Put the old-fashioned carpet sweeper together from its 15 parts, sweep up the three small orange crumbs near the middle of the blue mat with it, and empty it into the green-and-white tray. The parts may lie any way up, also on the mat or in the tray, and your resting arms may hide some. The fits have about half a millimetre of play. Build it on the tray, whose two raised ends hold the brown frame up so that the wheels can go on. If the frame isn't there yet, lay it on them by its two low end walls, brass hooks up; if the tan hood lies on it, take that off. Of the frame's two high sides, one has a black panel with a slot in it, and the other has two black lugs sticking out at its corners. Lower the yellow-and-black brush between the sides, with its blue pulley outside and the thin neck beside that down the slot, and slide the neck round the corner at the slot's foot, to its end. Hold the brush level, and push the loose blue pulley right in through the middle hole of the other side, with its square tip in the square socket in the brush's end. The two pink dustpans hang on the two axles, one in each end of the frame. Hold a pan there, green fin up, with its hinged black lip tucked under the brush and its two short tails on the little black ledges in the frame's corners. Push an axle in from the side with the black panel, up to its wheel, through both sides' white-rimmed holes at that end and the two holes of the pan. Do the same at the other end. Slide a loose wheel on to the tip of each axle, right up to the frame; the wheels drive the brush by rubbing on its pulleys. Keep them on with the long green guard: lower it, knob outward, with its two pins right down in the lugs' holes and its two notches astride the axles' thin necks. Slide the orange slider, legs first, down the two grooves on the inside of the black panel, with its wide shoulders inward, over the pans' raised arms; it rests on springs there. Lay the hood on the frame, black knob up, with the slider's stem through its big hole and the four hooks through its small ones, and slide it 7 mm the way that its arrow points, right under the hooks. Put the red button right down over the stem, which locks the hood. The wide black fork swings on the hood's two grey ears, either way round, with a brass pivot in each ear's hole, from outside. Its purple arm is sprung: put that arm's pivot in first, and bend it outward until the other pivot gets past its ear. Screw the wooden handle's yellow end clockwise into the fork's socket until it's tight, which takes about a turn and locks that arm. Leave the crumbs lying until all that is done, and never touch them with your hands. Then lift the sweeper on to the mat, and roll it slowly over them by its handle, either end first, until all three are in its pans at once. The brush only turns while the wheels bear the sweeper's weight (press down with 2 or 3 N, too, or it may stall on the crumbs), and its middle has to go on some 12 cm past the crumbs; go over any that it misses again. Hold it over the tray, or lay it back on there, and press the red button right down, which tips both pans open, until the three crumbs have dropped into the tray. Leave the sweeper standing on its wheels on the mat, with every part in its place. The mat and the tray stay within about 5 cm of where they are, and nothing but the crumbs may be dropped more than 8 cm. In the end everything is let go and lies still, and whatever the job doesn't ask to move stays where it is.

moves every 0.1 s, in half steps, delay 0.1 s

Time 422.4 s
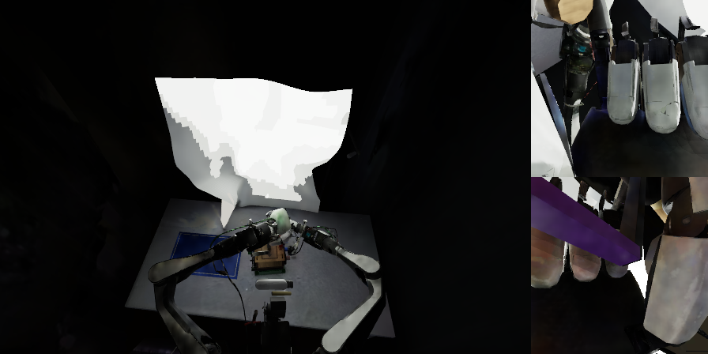C551 R507750363424465445559499420023 L508726364503600496584499555038

L499506499521524511500
L499508496521526511500
L499508496519526509500
L497510497520526507500
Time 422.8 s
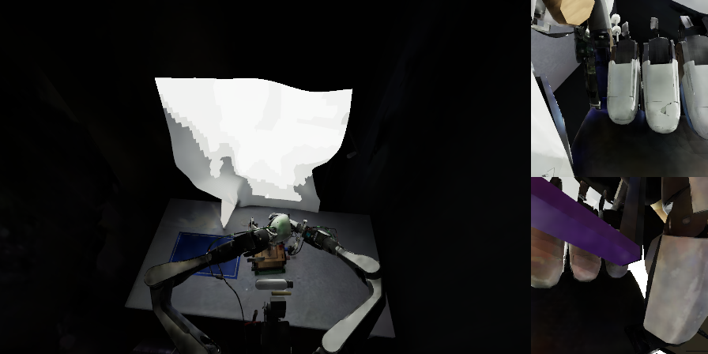C551 R507750363424465445559499420023 L508727364496599511592499540038

L497510497520524507500
L494510497521524505500
L494510497521524505500
L494510497518524502500
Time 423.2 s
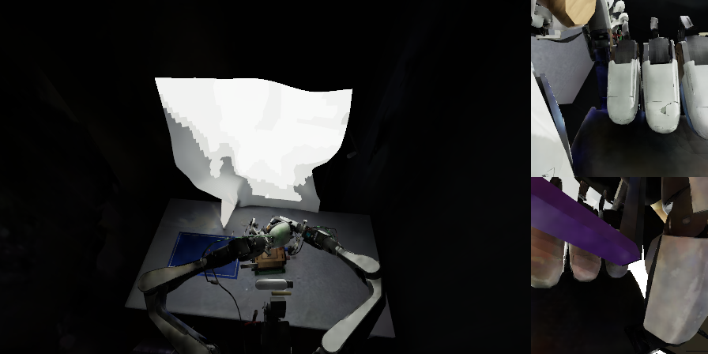C551 R507750363424466445559499420023 L509727364494596529598500522038

L493510498508512500460
L492508500499500499460
L496502501500498500474
L499500499501500499486
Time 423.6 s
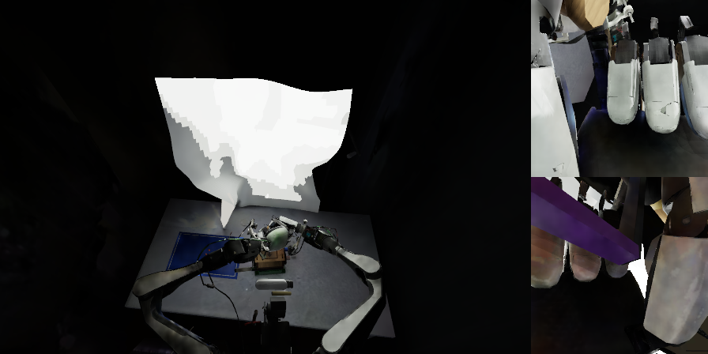C551 R508750363424465445559499420023 L508728364495594535599500514018

L500500500500500500486
L501502499499500499486
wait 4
R499500499500500500526
R499500499500500500526
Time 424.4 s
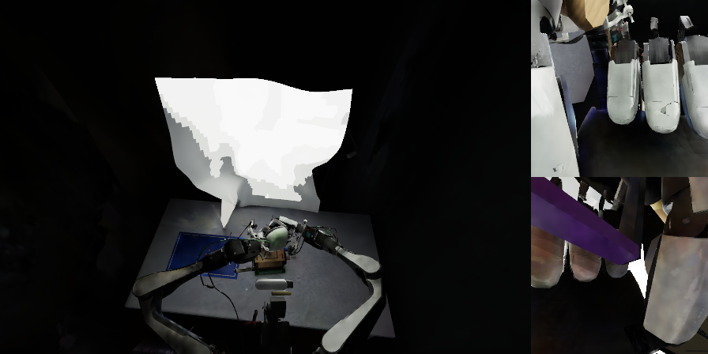C551 R508750363424466445559499420023 L508728364496594535599500514018

R500500500500500500522
R499502499500500500513
R499500499500498500508
R497500497500498500506
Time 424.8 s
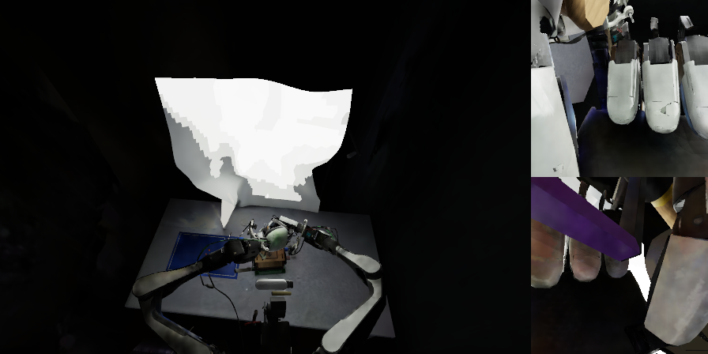C551 R508750364424465445559499419038 L508728364496594535599499514018

R499500499500500500505
R500500500500500500505
R500500500500500500505
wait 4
R525498518
R548494535
